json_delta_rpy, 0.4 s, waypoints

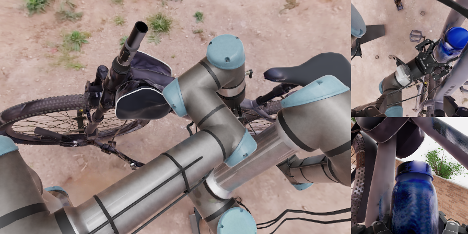R 440 -250 523, 78 62 11, 49 -71 51, 70. L 335 -285 724, -8 -33 -94, 100 -2 -8, 87. Camera 77 -2 1422, 35 -13 -93, -16 -98 8

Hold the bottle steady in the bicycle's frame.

{"right": {"position": {"x": 0.3, "y": -6.0, "z": -8.5}, "rotation": {"roll": -0.1, "pitch": 0.0, "yaw": -0.2}, "grip": 0.34}, "left": {"position": {"x": 0.0, "y": 0.2, "z": -0.3}, "grip": 0.99}}
